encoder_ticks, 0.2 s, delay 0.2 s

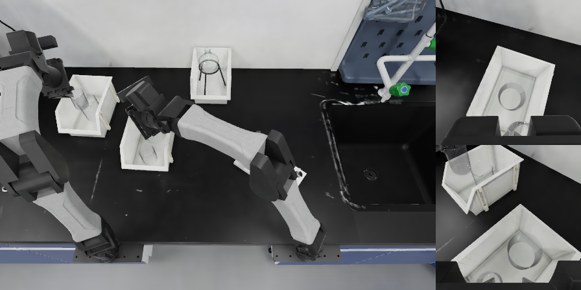R joints 57 125 119 -36 10 10, 327 177 152, 54 52 -66, 69 -73 -1, 36. L joints 20 104 104 -52 4 1, 422 431 195, 61 14 -78, 28 -96 4, 6. Camera -141 -31 827, 52 0 -86, 0 -100 0
2700,3474,3406,1633,2162,2161,36,2272,3227,3229,1459,2094,2060,6

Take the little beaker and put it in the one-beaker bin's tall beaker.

2700,3474,3406,1633,2162,2161,37,2275,3317,3331,1446,2097,2062,0
